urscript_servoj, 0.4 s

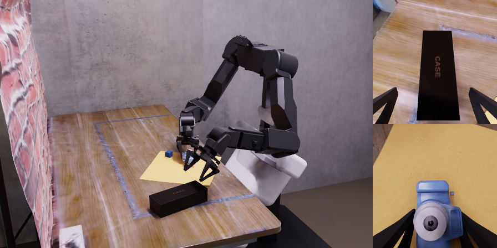R joints -34 0 51 -74 -29 25 61, 420 143 33, 17 57 -81, 96 -28 1, 55. L joints 19 -34 2 86 31 9 -61, 518 461 119, 69 16 -70, 23 -97 0, 98. Camera 1004 1678 791, -33 -88 -34, -94 35 0
servoj([-0.5984, 0.0004, 0.8867, -1.2984, -0.4995, 0.4433, 1.0638]) # right
rq_move(114) # right
servoj([0.3233, -0.5999, 0.0355, 1.4992, 0.5327, 0.1653, -1.0691]) # left
rq_move(4) # left

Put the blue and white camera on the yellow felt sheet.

servoj([-0.6094, -0.0206, 0.9147, -1.2417, -0.5051, 0.4487, 1.0211]) # right
rq_move(217) # right
rq_move(1) # left
